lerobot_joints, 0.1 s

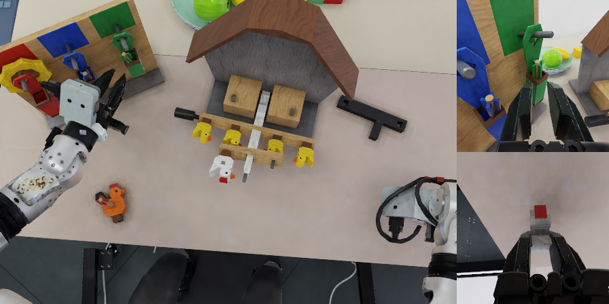R joints -42 -84 39 31 -11 -10 77, 238 -399 51, -3 -23 -97, 99 -11 0, 18. L joints -82 81 -91 -10 -92 -12 17, 409 151 172, 93 -30 -19, -31 -95 -4, 16. Camera 141 -49 820, 24 2 -97, 7 -100 0
{"right_j1.pos": -42.0, "right_j2.pos": -83.8, "right_j3.pos": 39.4, "right_j4.pos": 31.2, "right_j5.pos": -11.3, "right_j6.pos": -10.3, "right_j7.pos": 77.0, "right_grip.pos": 22, "left_j1.pos": -82.2, "left_j2.pos": 80.9, "left_j3.pos": -90.8, "left_j4.pos": -9.7, "left_j5.pos": -92.2, "left_j6.pos": -12.4, "left_j7.pos": 16.9, "left_grip.pos": 20}

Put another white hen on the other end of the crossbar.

{"right_j1.pos": -42.7, "right_j2.pos": -84.1, "right_j3.pos": 38.8, "right_j4.pos": 31.7, "right_j5.pos": -11.0, "right_j6.pos": -10.9, "right_j7.pos": 77.5, "right_grip.pos": 0, "left_j1.pos": -82.2, "left_j2.pos": 80.9, "left_j3.pos": -90.8, "left_j4.pos": -9.7, "left_j5.pos": -92.2, "left_j6.pos": -12.4, "left_j7.pos": 16.9, "left_grip.pos": 20}
